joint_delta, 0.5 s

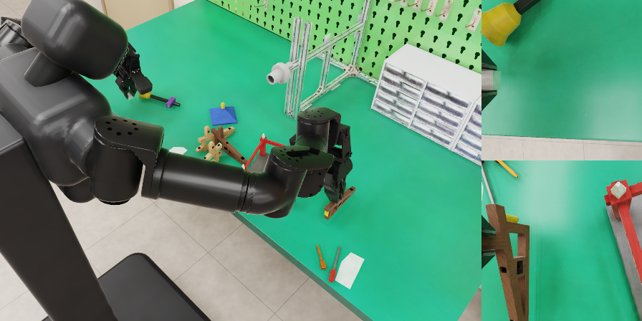R joints -70 -46 92 -75 16 30 77, 535 -384 108, 0 -26 -97, 100 6 -2, 14. L joints -28 67 -55 -93 -31 24 -73, 409 492 56, 2 26 -97, -100 8 0, 20. Camera -202 -740 1057, 49 49 -72, 72 -70 1

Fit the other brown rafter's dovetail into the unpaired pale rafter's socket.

R476480497460507509529486 L500500500500500500500480
